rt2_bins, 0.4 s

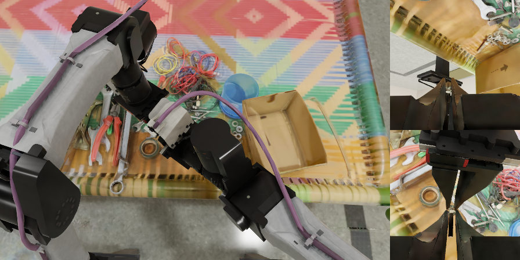R 290 49 165, 59 68 -43, 80 -58 16, 9. L 309 70 151, -19 -20 -96, 77 -64 -2, 7. Camera 107 -6 703, 34 1 -94, 3 -100 0

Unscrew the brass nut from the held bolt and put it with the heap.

0 126 129 127 91 91 155 255 129 130 127 131 126 130 255
